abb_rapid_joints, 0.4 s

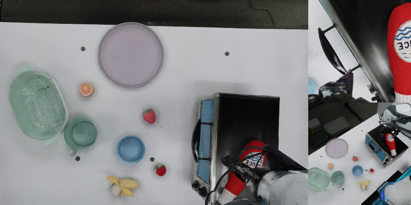R joints -14 -24 -18 -141 -7 116 7, 348 -224 333, -1 0 -100, -56 -83 0, 84. Camera 497 33 1061, 5 -3 -100, 1 -100 3
MoveAbsJ [-13.9,-23.6,-18.4,-140.7,-6.9,116.3,6.9], vmax, fine, tool0;
g_MoveTo 83.6;

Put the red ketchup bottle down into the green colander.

MoveAbsJ [-16.9,-24.6,-23.0,-143.5,-9.6,118.7,0.7], vmax, fine, tool0;
